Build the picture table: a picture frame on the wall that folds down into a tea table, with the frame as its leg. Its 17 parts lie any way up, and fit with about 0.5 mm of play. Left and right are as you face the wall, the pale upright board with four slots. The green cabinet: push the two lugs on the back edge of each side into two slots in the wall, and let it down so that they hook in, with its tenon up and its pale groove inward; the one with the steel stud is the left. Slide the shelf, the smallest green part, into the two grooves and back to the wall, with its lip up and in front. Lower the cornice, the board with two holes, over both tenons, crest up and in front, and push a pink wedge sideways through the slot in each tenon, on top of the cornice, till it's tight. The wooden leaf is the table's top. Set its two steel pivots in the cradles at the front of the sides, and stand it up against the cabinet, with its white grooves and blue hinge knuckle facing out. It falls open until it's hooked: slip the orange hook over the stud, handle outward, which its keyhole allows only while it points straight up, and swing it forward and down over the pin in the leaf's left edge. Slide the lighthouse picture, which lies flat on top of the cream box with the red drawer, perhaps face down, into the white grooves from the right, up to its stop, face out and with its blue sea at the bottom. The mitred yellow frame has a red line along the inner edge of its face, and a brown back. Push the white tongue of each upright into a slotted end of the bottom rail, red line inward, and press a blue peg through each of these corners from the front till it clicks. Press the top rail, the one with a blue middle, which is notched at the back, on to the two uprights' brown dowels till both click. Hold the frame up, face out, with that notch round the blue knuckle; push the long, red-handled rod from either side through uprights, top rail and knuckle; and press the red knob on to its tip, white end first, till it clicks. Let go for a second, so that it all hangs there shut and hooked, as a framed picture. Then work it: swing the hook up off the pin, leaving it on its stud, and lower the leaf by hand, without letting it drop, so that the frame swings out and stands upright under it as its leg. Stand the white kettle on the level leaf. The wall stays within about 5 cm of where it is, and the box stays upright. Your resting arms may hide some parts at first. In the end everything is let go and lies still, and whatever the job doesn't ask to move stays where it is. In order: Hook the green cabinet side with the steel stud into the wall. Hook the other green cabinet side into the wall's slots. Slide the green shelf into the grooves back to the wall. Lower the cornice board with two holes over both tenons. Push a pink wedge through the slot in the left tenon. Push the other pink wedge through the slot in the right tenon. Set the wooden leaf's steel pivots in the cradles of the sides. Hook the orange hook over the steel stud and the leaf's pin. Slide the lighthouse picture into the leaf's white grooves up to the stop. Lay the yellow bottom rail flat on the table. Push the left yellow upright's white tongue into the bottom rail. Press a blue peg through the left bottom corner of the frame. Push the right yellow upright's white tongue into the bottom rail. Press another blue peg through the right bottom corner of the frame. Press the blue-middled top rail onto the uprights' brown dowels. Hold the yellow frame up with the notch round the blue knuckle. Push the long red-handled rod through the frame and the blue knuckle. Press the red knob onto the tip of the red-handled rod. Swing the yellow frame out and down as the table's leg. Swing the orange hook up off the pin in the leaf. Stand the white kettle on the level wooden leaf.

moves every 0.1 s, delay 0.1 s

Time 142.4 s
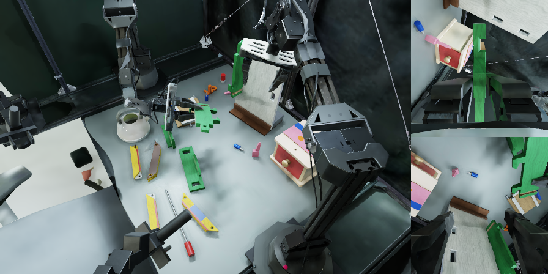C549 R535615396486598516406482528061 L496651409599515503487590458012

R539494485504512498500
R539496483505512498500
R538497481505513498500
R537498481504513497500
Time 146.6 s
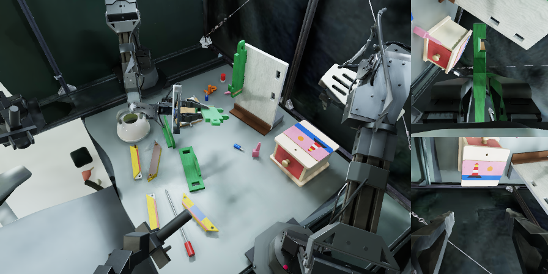C549 R573607360517587547430477567061 L504648407598511514498582443012

R505510506495501501500 L532495492482486493490
R505510506495501501500 L532496495483486492490
R505510507496501501500 L532496497483486492490
R505510507496501502500 L531497500482486491490
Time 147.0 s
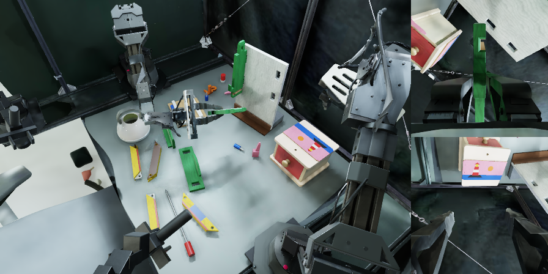C549 R574607360518587547430478568061 L514646405596507529516569429012

R505509507496501502500 L531498502482486491490
R505509506496501501500 L531499505482487490490
R505510507496501501500 L530500507482487490490
R506509506496501501500 L530501510483486490490
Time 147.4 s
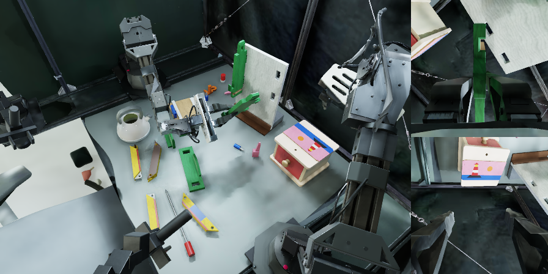C549 R573607360517587547430477567061 L525646407590504543535550421012

R505510506495501501500 L529500511483486489490
R505509506496501501500 L528502513483487488490
R505510507496501501500 L527503515483487488490
R505510507496501501500 L524503516485487489490
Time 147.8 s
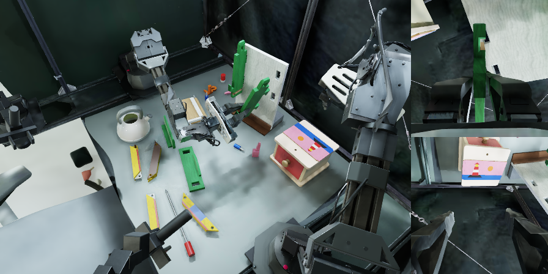C549 R573607360517587547430478568061 L534648412582502557554529421012

R505510507496501502500 L520503515487489490490
R505510506495501502500 L516501513488491491490
R505510506495501501500 L510500507492495494490
R505510506496501501500 L508500505494496494490
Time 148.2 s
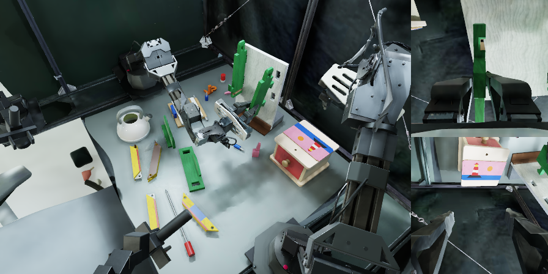C549 R573607360517587547430478567061 L540649417575502566565515425012

R506510507496501501500 L507500505494496494490
R505509507496501501500 L507499506493496494490
R505509507496501501500 L508499507494496494490
R505510507496501502500 L508499507494496494490
